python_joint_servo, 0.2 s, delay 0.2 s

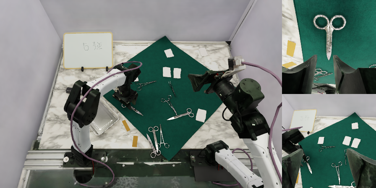R joints 19 38 56 -21 -5 16, 248 -193 363, 91 40 -6, 37 -88 -28, 88. L joints -34 110 81 -63 0 -86, 269 88 53, -3 2 -100, 80 -60 -4, 35. Camera -172 45 946, 49 -1 -87, -1 -100 1
right.servo_j([0.329, 0.667, 0.974, -0.359, -0.093, 0.284])
right.gripper.move(0.088)
left.servo_j([-0.591, 1.911, 1.418, -1.102, -0.003, -1.505])
left.gripper.move(0.035)

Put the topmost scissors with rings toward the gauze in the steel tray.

left.servo_j([-0.583, 1.943, 1.368, -0.997, 0.003, -1.489])
